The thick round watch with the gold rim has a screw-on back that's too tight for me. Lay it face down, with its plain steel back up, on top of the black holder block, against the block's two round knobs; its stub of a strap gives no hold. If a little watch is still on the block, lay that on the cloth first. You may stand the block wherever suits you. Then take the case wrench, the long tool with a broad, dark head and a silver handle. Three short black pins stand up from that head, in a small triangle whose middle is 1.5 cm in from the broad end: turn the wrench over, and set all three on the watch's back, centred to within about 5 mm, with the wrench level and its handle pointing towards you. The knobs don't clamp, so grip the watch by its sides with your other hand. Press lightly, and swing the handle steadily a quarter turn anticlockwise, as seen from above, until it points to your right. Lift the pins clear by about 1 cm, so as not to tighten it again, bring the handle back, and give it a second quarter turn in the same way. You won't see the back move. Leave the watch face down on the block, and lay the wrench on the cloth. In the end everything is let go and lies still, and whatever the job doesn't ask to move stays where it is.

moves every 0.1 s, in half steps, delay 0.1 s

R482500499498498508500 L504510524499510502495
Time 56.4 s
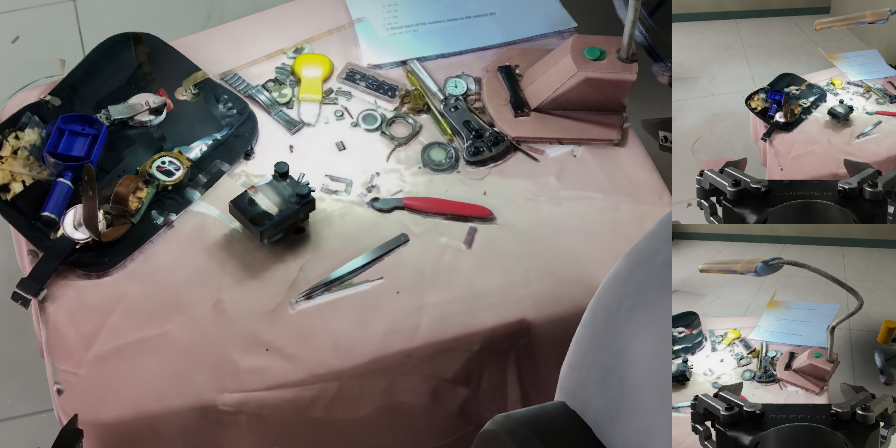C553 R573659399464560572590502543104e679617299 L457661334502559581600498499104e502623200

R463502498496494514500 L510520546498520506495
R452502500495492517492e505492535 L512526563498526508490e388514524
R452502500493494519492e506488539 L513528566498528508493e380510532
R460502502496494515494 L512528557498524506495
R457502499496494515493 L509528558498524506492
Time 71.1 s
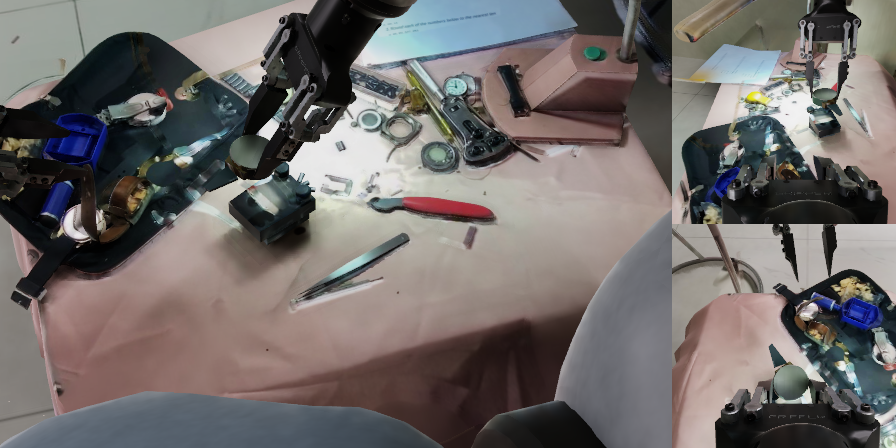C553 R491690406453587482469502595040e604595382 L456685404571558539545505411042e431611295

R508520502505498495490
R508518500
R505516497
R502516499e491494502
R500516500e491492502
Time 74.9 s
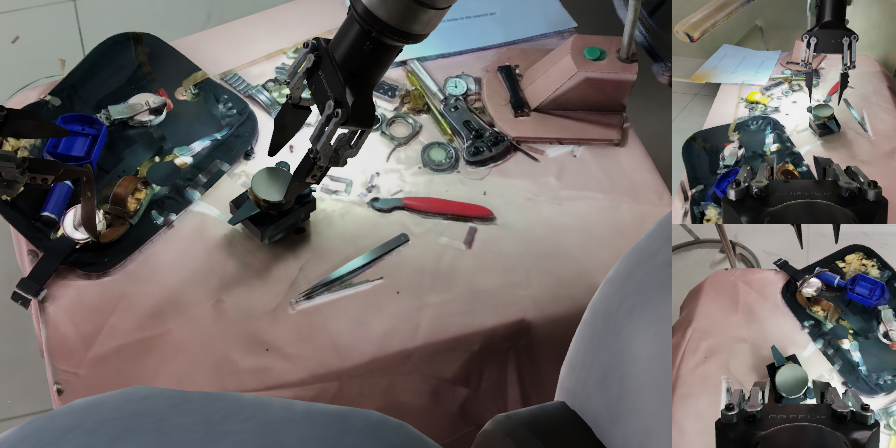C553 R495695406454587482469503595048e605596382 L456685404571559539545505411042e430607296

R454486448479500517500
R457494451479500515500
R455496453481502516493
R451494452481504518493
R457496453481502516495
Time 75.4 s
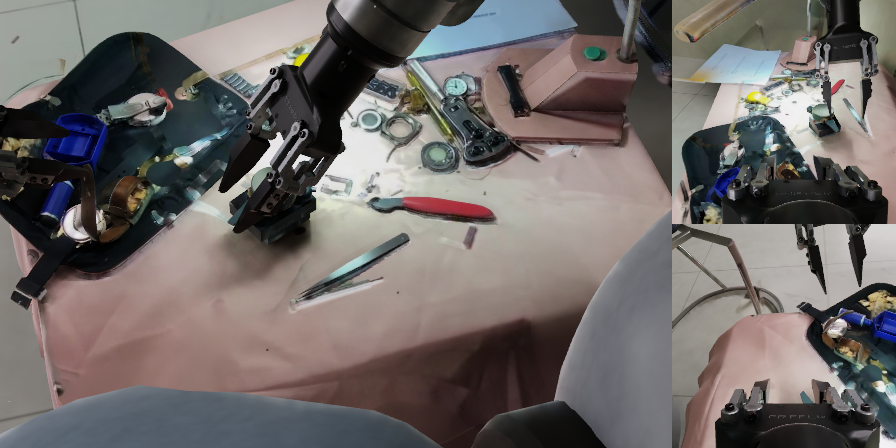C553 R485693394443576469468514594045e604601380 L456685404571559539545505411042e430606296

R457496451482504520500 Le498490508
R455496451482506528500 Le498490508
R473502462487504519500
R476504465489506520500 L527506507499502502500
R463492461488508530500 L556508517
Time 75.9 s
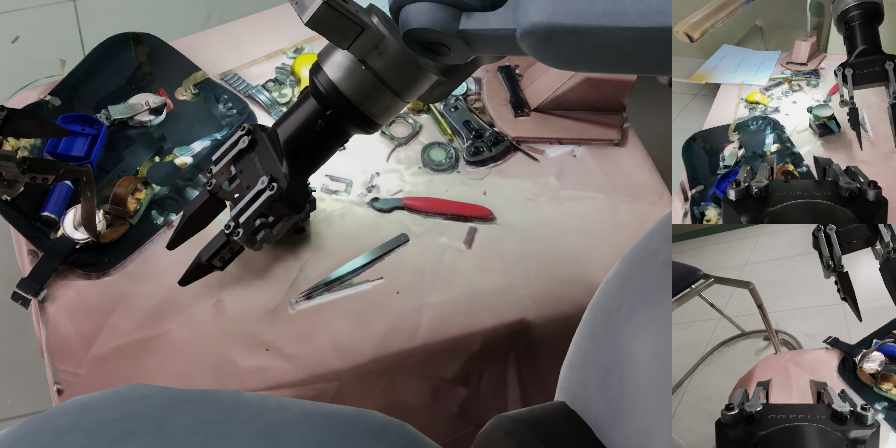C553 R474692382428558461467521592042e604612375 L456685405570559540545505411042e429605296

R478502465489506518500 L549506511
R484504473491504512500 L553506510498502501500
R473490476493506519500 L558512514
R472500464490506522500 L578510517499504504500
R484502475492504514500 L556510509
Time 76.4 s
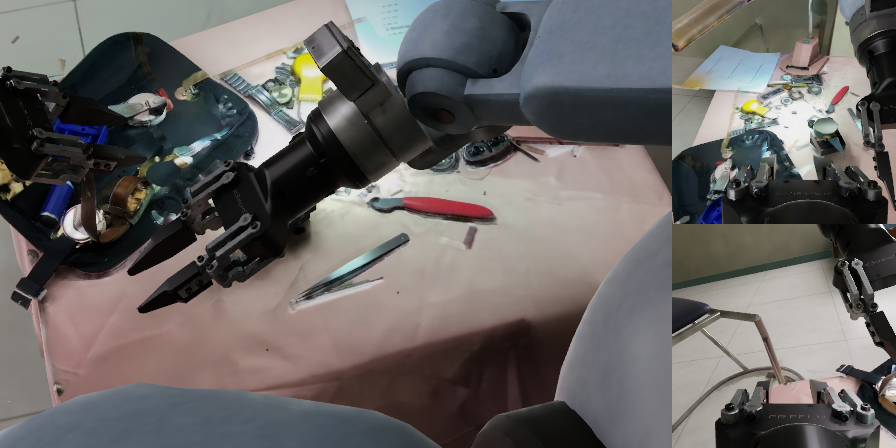C553 R469692374419543461467522592042e605620370 L469686409569560539545506411042e430606297

R482500481492504514500 L555506511
R477494477491506518500 L557510517497500503500
R476502465489506520500 L578510519
R483500477492504514500 L557504511e516522509
R490498485494506513500 L551506511499502502500e516524509
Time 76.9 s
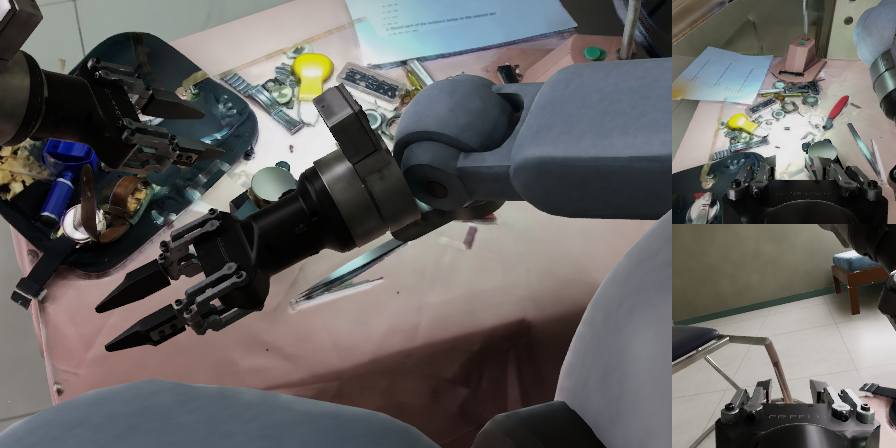C553 R464693366412527461467525591042e603628363 L483688413569562537544506410042e433608301

R488490484493510519500 L560510516499500504500
R489494472490508520500 L582508520
R493498480494506513500 L557504511
R505486489496508514495 L551508510499500504500
R517474490497512518495 L557512513500498508500
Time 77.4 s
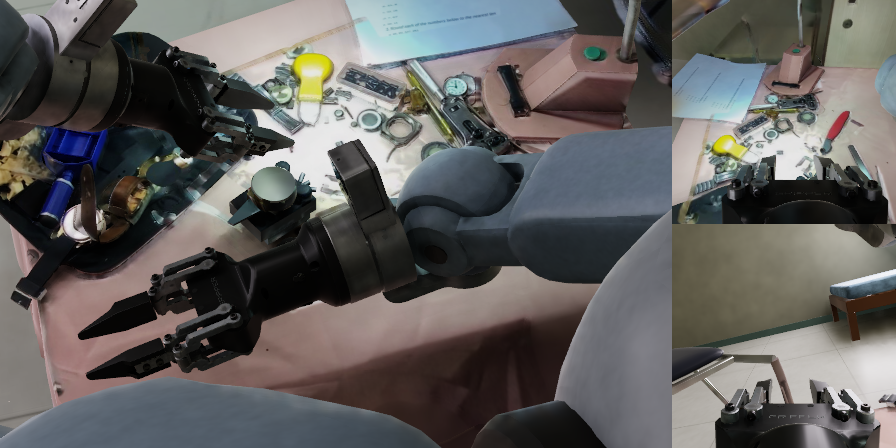C553 R462690361407512465469524592041e604635357 L496690417566565538545507411042e437613304

R523476483497514520500 L583508514500502506500
R514480485496508514500 L558506507
R516476486496508514500 L552506508500500506500e520520510
R523466492499514518500 L557510513501496513500e524524511
R533470486499514518500 L588506513502498509500
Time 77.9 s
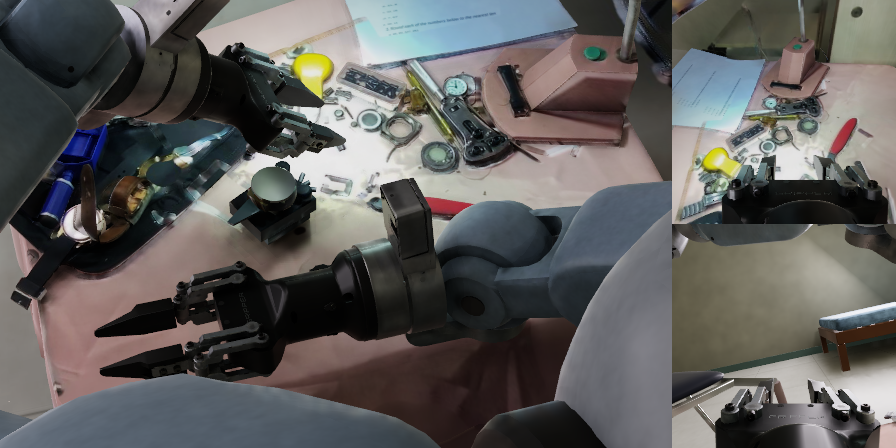C553 R467685358403497476476522595038e612639351 L511693421560570539545511412042e441616308

R520478487499508512500 L561502506
R517474492499508512494e525518467 L552506506502500507500
R523470492500512516494e530524456 L557514511501496511500
R530474489497514518495 L583508508502498509500
R521482491497510512500 L557506503500500506500
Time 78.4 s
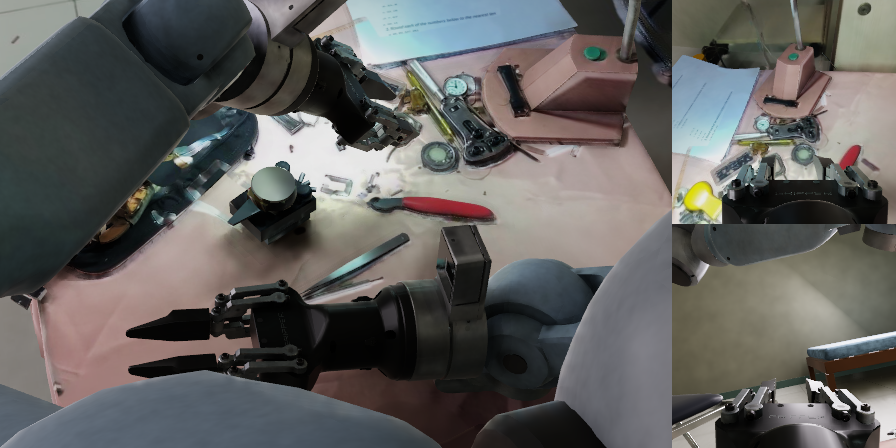C553 R474680354402484485482520596032e620643343 L527694424554573542547516413042e447619313

R511484497498506508500 L541514503500500506500
R508484500500504506500 L531520506500498506500
R508488500501504504500e509516467 L536518505501500504500
R508490502501504504500e506518462 L524520502
R505494503497504503500 L518516503499498504500
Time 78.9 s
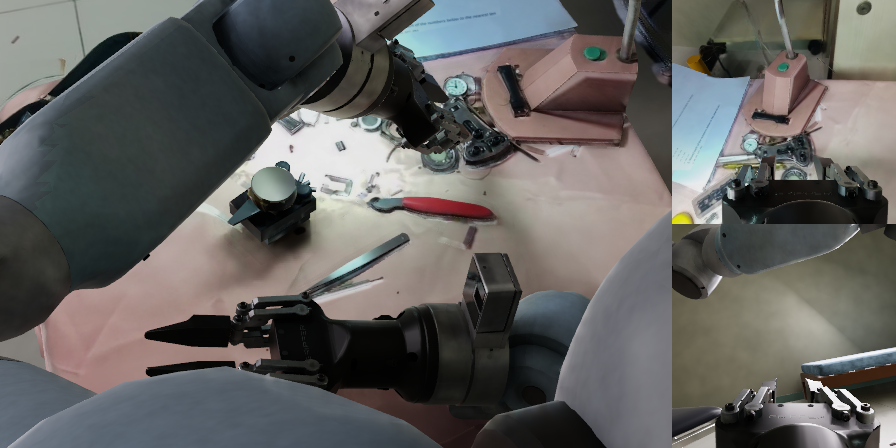C553 R476677353403480488484518597032e623645338 L535696426551574543546518413042e452622316

R502494501 L512514501
R499494502 L510512501
R499496502e497510479 L504516499
R501498504e498512475 L504516499
R499500504 L506516500
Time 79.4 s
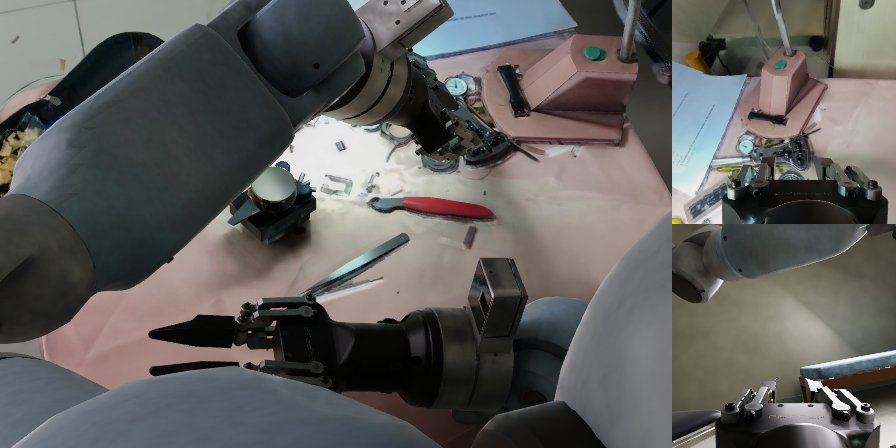C553 R477676353403479488484518597032e623647334 L538699426550575543547519414042e455623318

L504516501499500502500
L504514499
L502508499
Re499506487 L501504498
Re499506487
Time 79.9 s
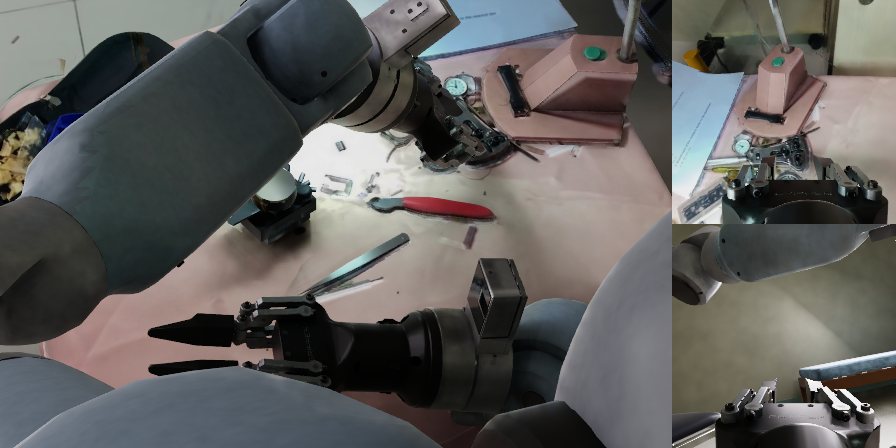C553 R476676353403479489484519597032e623648332 L538701426549576543547519414042e456624318

hold
hold
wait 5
L510520509499496498500
L520538518497492497500
L523540516497494497500
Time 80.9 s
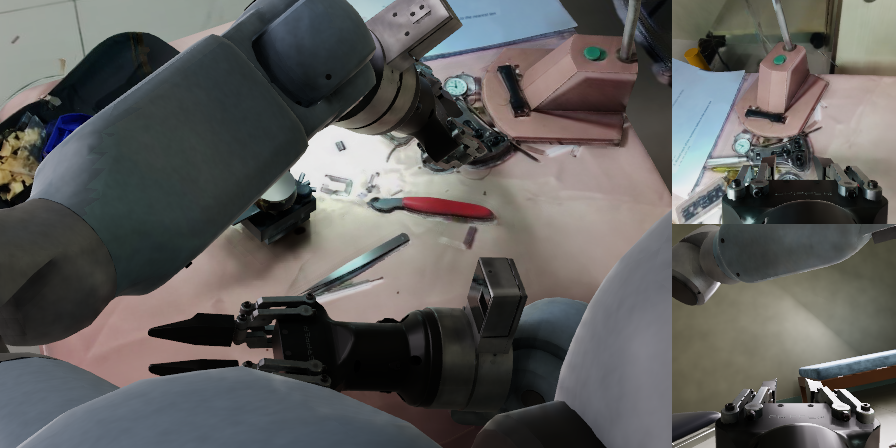C553 R476676353403479489485519597032e623649331 L540705428549576544549518415042e459625319

L517530515
L505518512
L504512507
L503506505
L503504503
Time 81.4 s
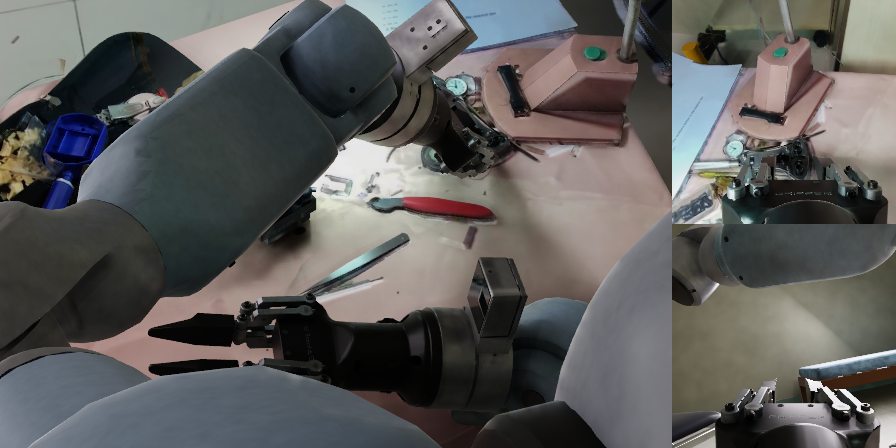C553 R476676353403479489485519597032e623649331 L543709430549575544550517415042e464627321

L499504502500500500476
L498504499500500500476
L499504498500500500482
L499504498499500502486
L499504498498500501486e497494503
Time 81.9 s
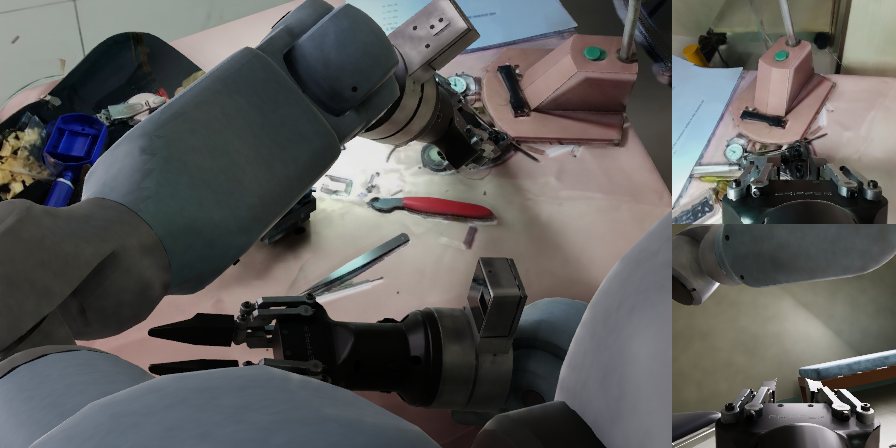C553 R476676353403479489485519597032e623649331 L544709431549575544550517415032e464627322

L499504498498500499486
L501504490
L504504485
L511502476
L514500471
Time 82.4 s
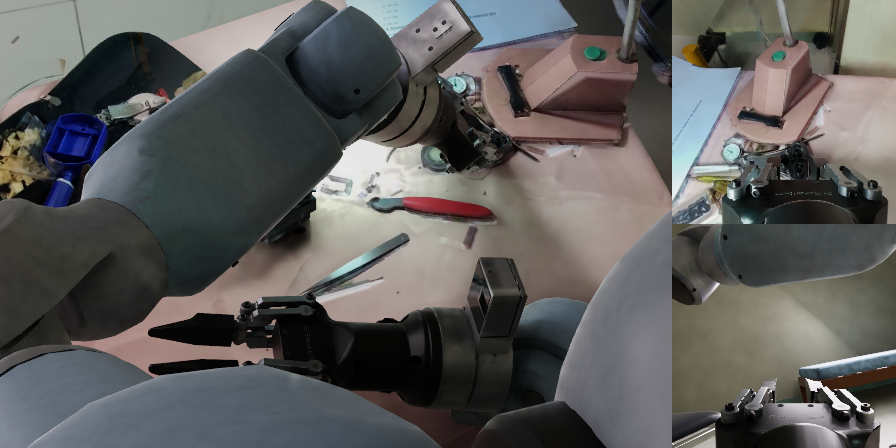C553 R476676353403479489485519597032e623649331 L544709429549575544550517415032e463627321

L520498464496502499490
L521496462495502497490
L515496473
L515488475
L516478471496500499490e481490495
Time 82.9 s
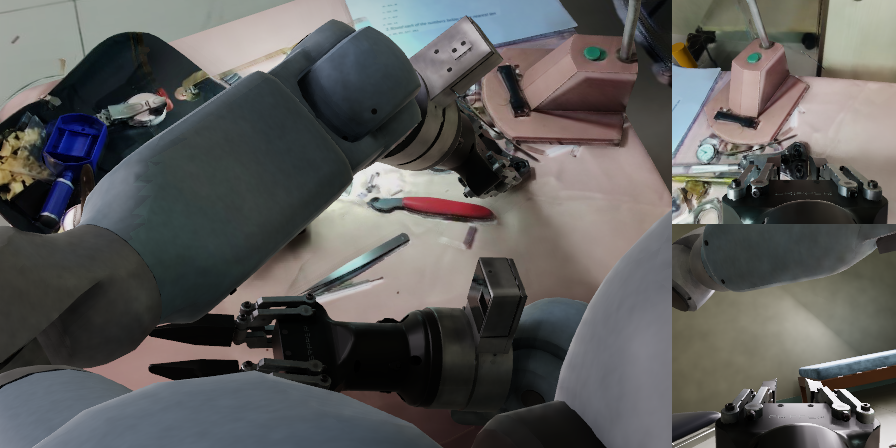C553 R476676353403479489485519597032e623649331 L548709421550576541550514414032e461628318

L519470476e480486497
L512468487
L505478495
L502488501
L499494504
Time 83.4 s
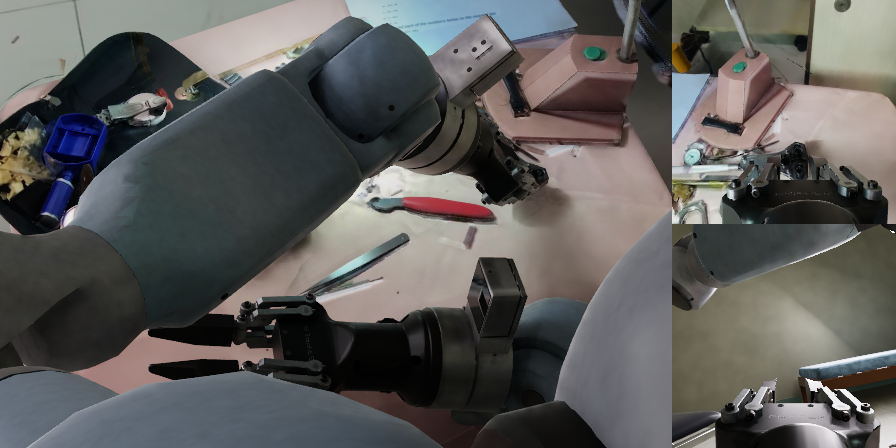C553 R476676353403479489485519597032e623649331 L551705417550577540549512414032e459627317

L499494504
L499494502
L499496502
L499496502
L499496502
L499496502
L499496502
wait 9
L492480498501498498490
L483462493499496496490
L464454486495492488490
L454458479492490483490
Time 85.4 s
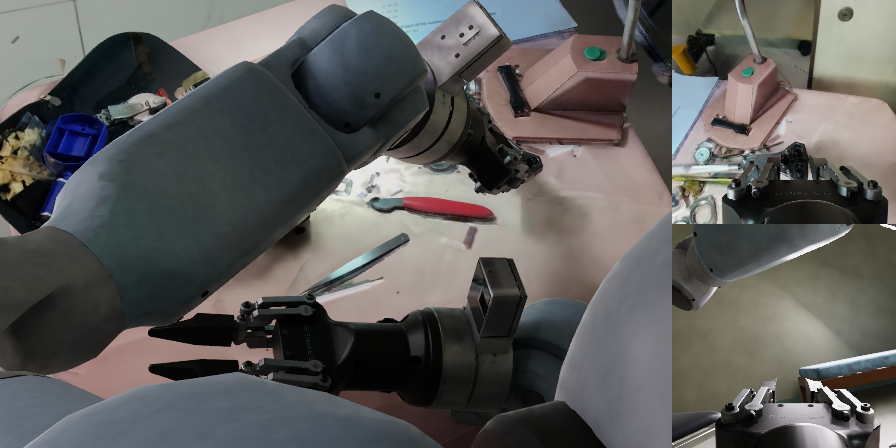C553 R476676353403479489485519597032e623649331 L548699417552575541552510415032e455626315

Re498508483 L447468480493488486490
Re497508481 L449472474493488486490e453482460
L448472471492488483490e451478458
L436474475492488485490
L461482483495492488490
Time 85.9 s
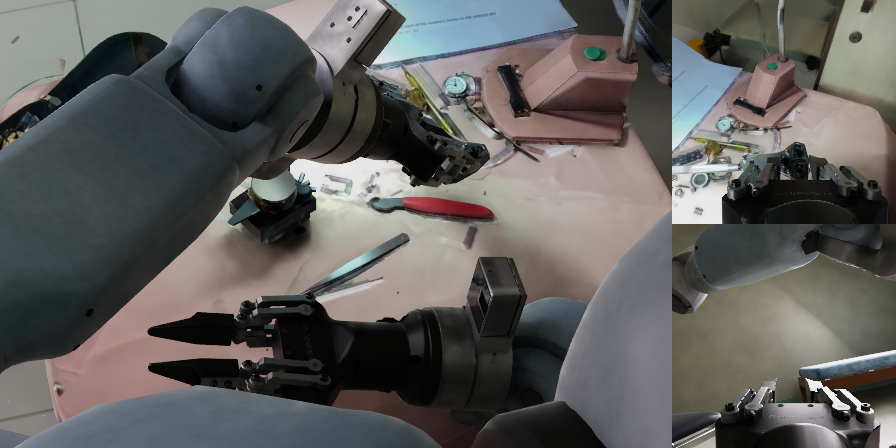C553 R476676354403479489485519597032e622650328 L532690411557570542563495422032e443622303

L462482479495492488490
L455476474492490483490
Re497506487 L434474474490486483490e459470454
Re498506485 L457484482493492488490e470470473
L457484482494492490490
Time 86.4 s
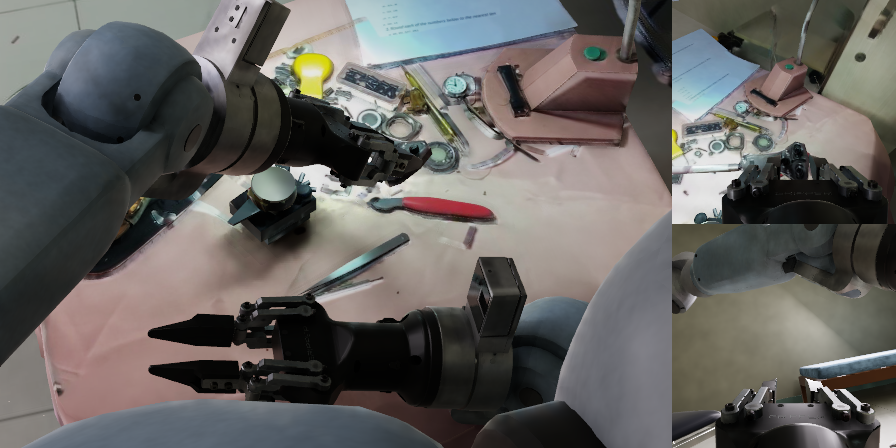C553 R476676353403479489485519597032e622650328 L519685406562566543568482429032e435617293

L452476477492490483490
L434476474492486483490
L457486482494490490490
L460484479495492488490e479472472
L453476475492490483490e476466467
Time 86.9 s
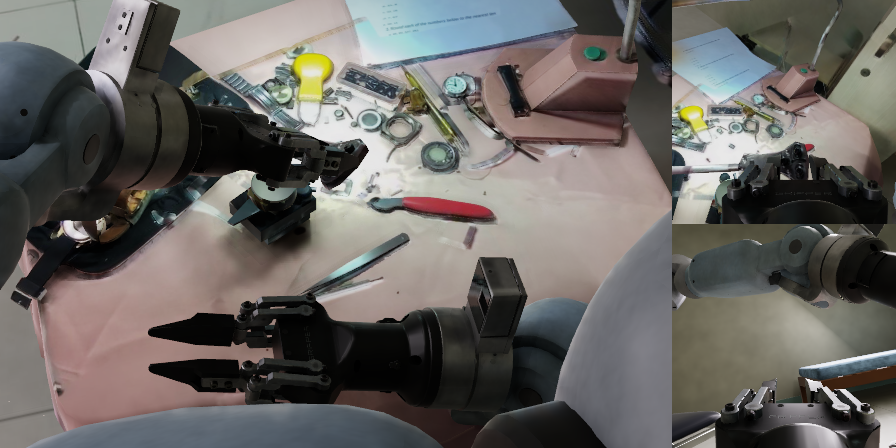C553 R476676353403479489485519597032e622651327 L509679400567560545571468437032e429612284

L430478475490486485490
L457484484492492490490
Re497504487 L458486480495492488490
Re497506487 L448478476492488483490
L431480473490486485490
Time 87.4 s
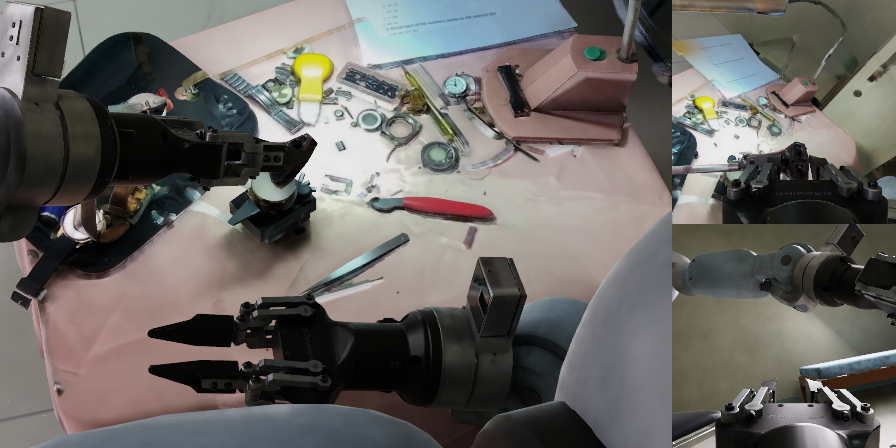C553 R476676353403479489485519597032e622651326 L495673395569554548572455447032e425605276

L455488482492492490490
L458486478492490483490
L452478471490488475490e487470470
L450490476492488483490e488470476
L463492476491490481490
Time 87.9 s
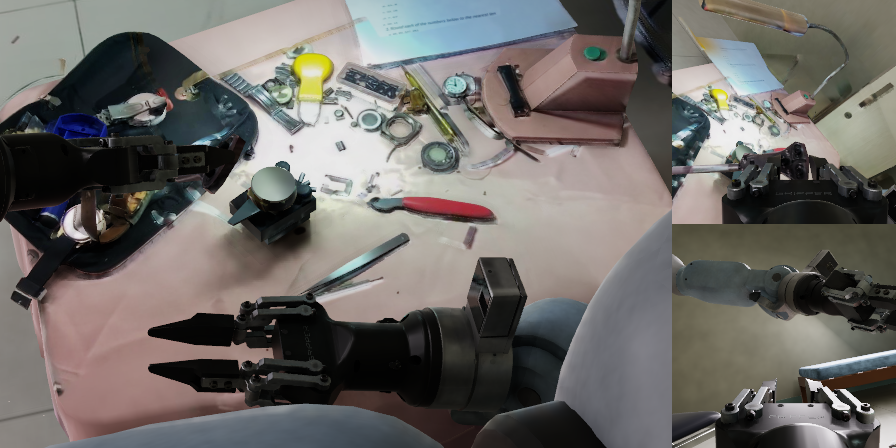C553 R476676353403479489485519597032e622651325 L484668390572547550568442456032e422600268

L475484469490490468490
L464492464486488465490
L464494464486488465490
L468490465486490465490
L468490465486490465490
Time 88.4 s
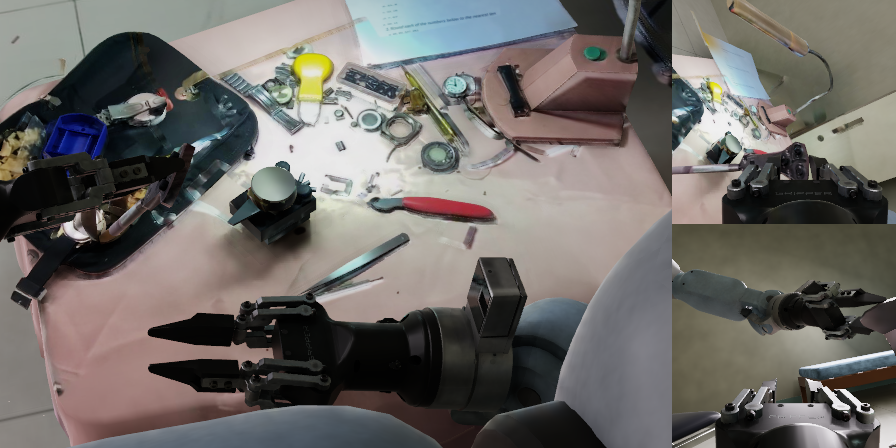C553 R476676353403479489485519597032e622651325 L478663382579530553552420468032e421597263

L468490465486488465490
L469492463486488465490
L471494461486490465490
L471492461486490465490
R498498514508504500500e497502497 L471492463486490465490
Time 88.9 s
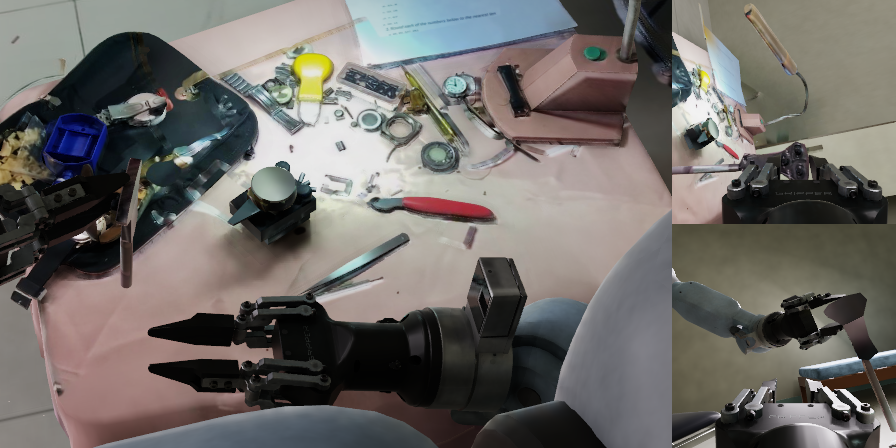C553 R476676353403479489485519597032e622651325 L471658374580510559525405481032e422596259

R497496526516506500500e496500501 L472494466488490468490
R497492526512506501500 L481498476493494480490e497490497
R498492524513506499500 L487500480493496486490e496486501
R496494524515504500500 L488494484493496486490
R498488524514504502500 L488496484495496486490
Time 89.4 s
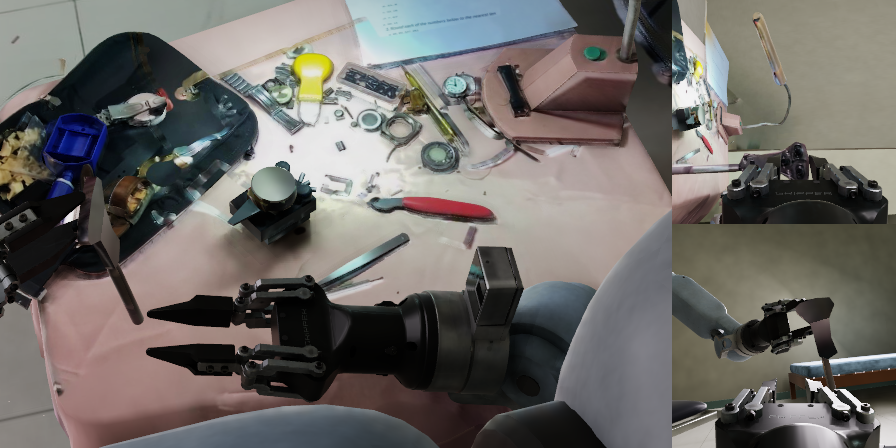C553 R476676358402482490489509599032e621651326 L466655368577497564505401490032e421595257

R498492522512504501500 L489498487497496489490
R498494516510504501500 L491500487496496491490
R499494512508504502500 L494500490496498493490
R499494512506502502500 L496500491496498493490
R499496512508502500500 L494498490498498491490
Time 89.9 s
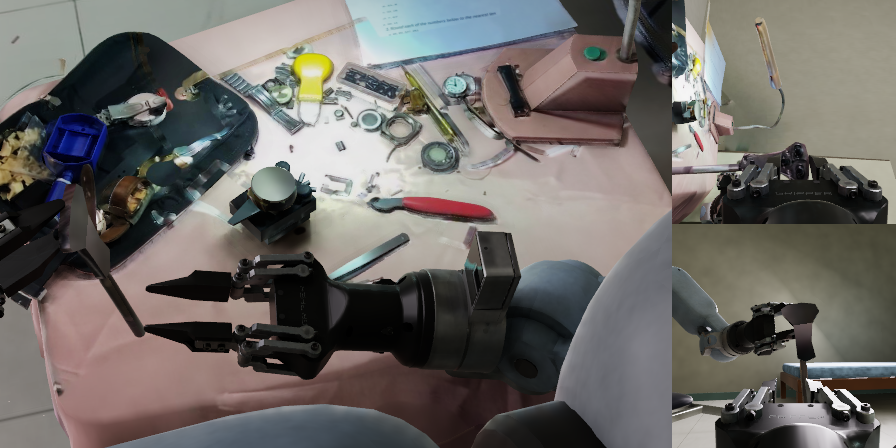C553 R475676362402483491491501600032e620651327 L464654366575493566497400493032e421594256

R498494516510504501500 L495498488498498491490
R499492510506502502500e496504493 L496502493497498495490e496492507
R500492506 L497502495e496492507
R499496504
hold
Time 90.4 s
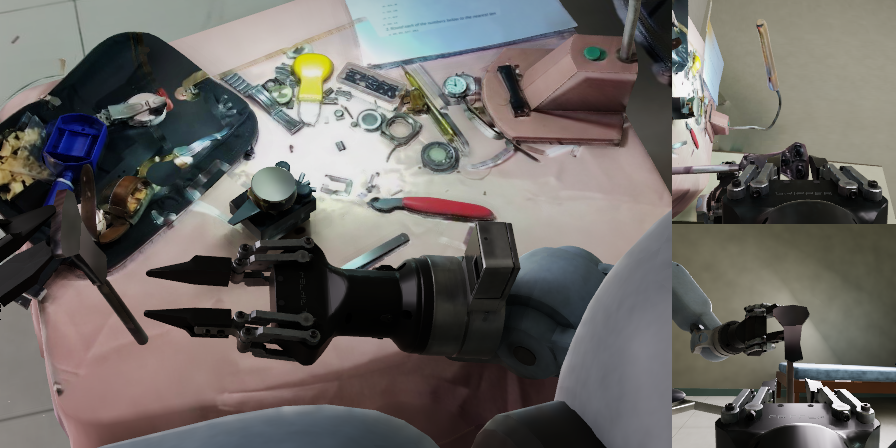C553 R475675364402483492493496600032e620651327 L463654364574491567493400494032e421593256

hold
hold
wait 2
R480498499
R457496497
R453492496
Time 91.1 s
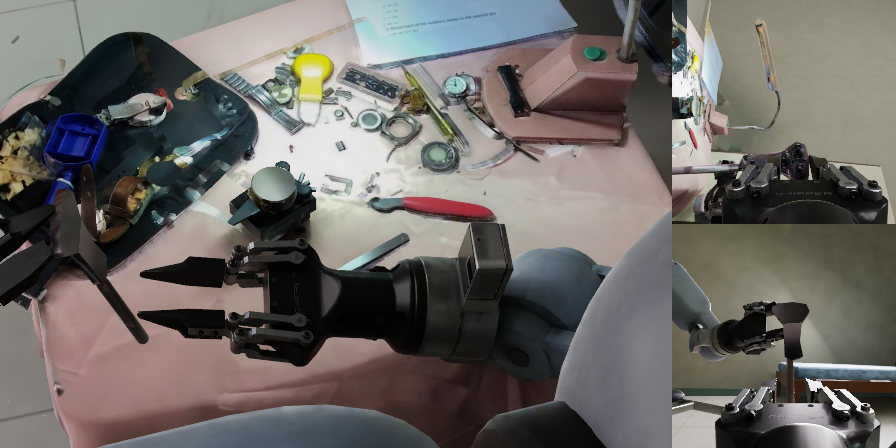C553 R472675364402483492493496600032e618651327 L463654364574490567493400494032e421593256

R464494496
R478500498
R486500498
R494500500501500498468
R498500499501500498468
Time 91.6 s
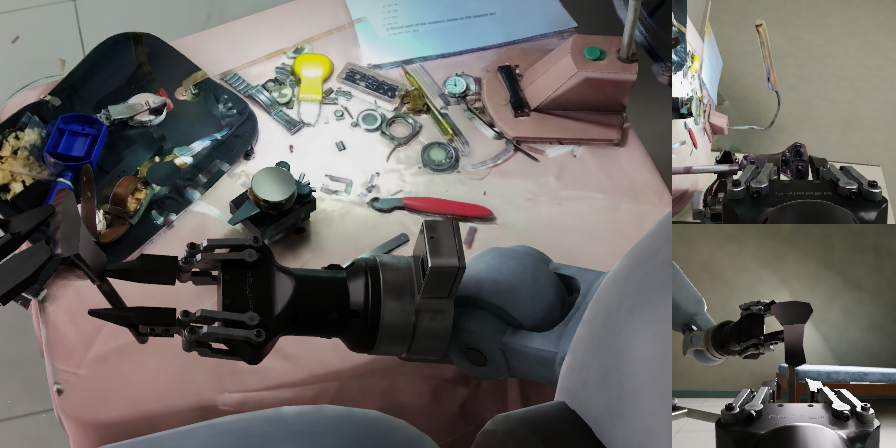C553 R465674363402483492493497600021e612651328 L463654364574490567493400494032e421593256

R499498498502500501479
R500498500502500501491
R500498500502500501491
R500498500500500500491
L502500501500500500515
L502500501500500500515
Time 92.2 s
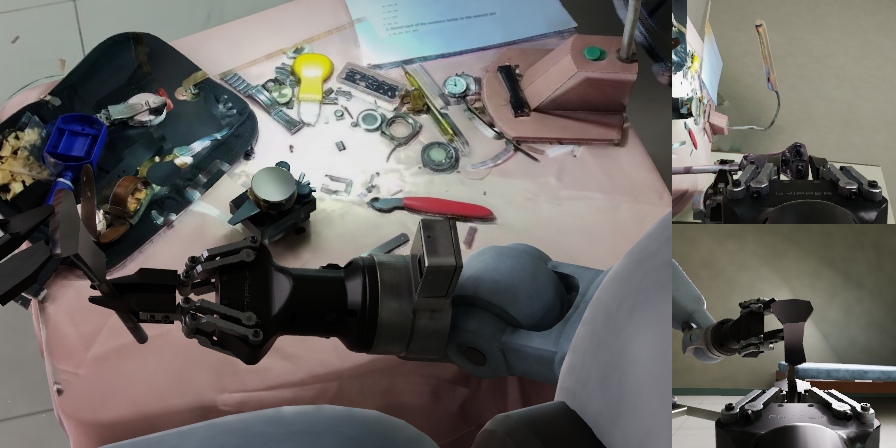C553 R465674363402484492493496600009e612651328 L463654364574490567493400494033e421593256

L500500500500500500512
hold
hold
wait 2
L486506490501500502500
L471512478503500505500
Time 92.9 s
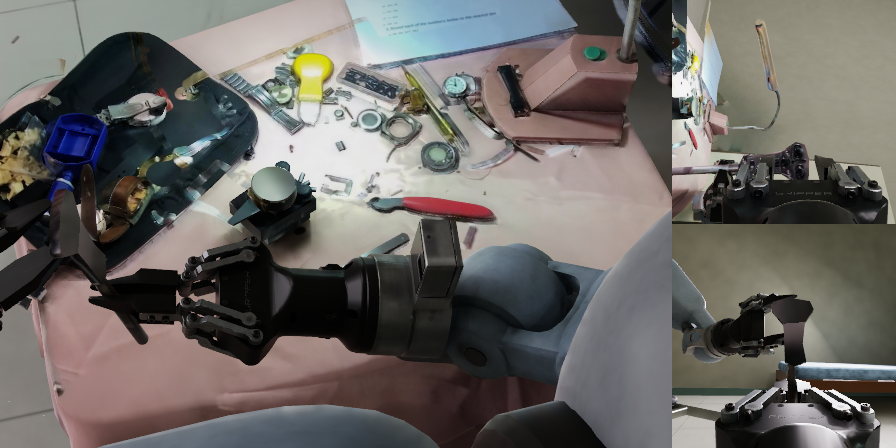C553 R465674363402484492493496600009e614651328 L463653363574490567493401493045e421594257

R507500506495504495491 L472528490509498513500
R511502511489508487491e541494503 L480538507515498521500
R517500513484514481491e556492498 L499540529520500524500
R518496509481514476491 L506540541524498527500
R521492506479514478491 L508540546525498530500
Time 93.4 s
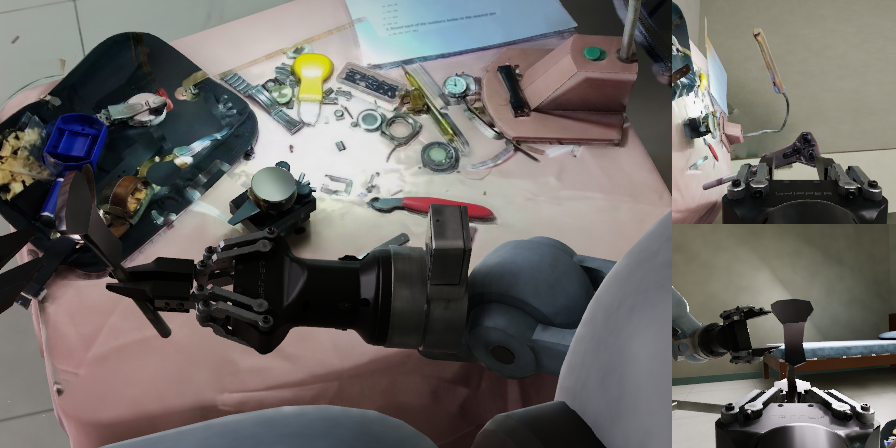C553 R469676367400498503503508600009e621650328 L459662366575493566511403478045e423599260

R520488510481516478491 L508544546525498530500
R521490514481516478491 L508542548525496530505
R521488514479516478491 L508544546523498529505
R521492516480516476491 L509542544523498529505
R521490514481516476491 L508540548525498530500
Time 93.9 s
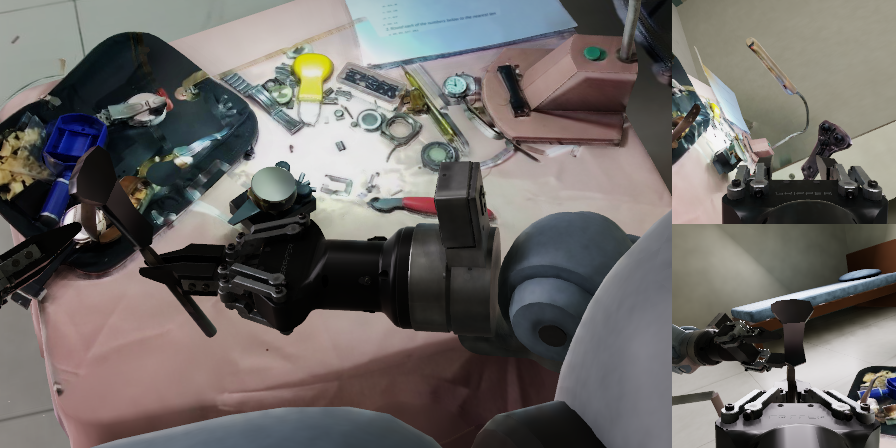C553 R474677372404523516522524595009e630649324 L462673377575499567536417458049e426608268

R521490516481516478491 L515538543525498530500
R521492516479516478491 L520534543523500529500
R521494516481518478491 L530530535523502529500
R519492513483520479491e484504504 L534528534525502530500
R519500507485522479491e481504503 L539528531524504527500
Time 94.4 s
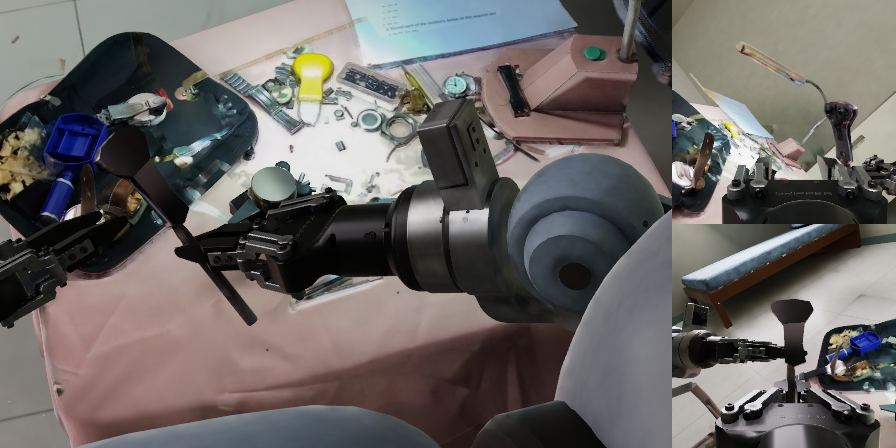C553 R481678376415547525544534583009e628651322 L468682386575504566556441441050e430615275

R516502502489522478491 L539526531524504527500
R514504495487524480491 L537526531523504529500
R516506496487526480491e469502515 L538526529523504529500
R517508498489526478491e468496533 L539524531526504528505e518524517
R515504500491524479491 L541526532526504528505e521526516
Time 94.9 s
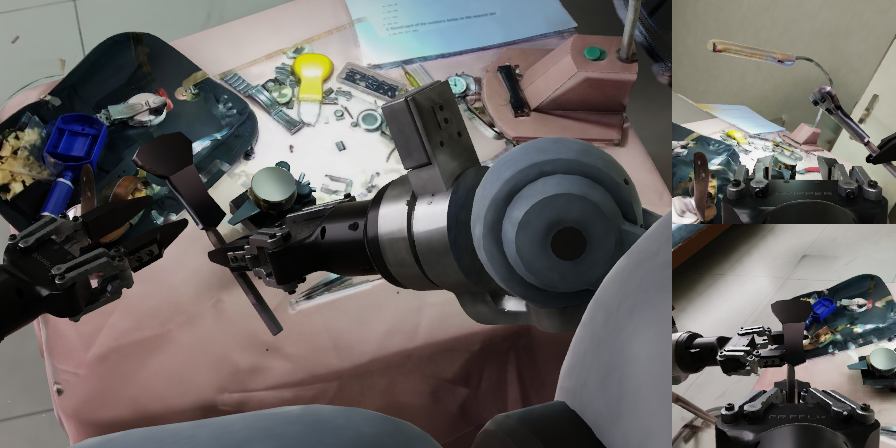C553 R487681377435567536569531566009e619652322 L477689393576510565564472429052e433619281

R513504499489524480491 L539526531524502527505
R515510498489526478491e439506502 L538528529522502527500
R516510502489526478491 L535530526518504519500
R515510500489524480491 L531534523513504514500
R510508503493516488491e468494520 L513528514506500508500e528530505
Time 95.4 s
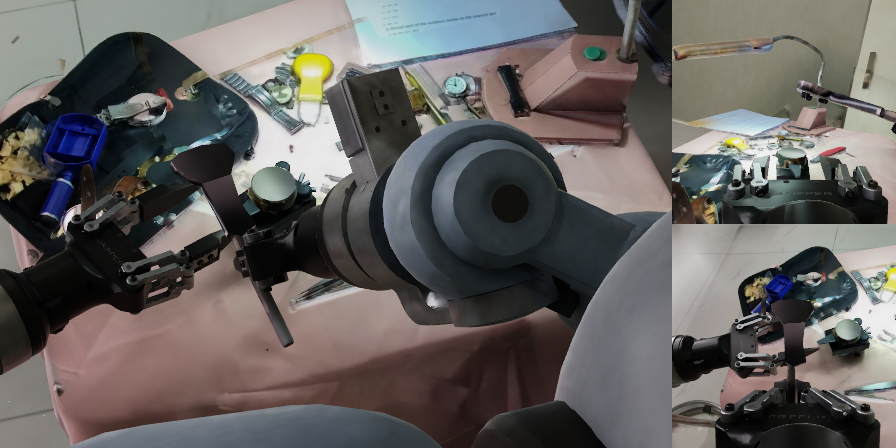C553 R491683377456580541585522547009e607653323 L486695400575513565566497425056e437623285

R513514499492516485491e472488534 L506520508e526530497
R522516510494522484491 L502520507
R504508501496514493491 L505516505
R502508499496506499491e476510456 L501508502
R502506499
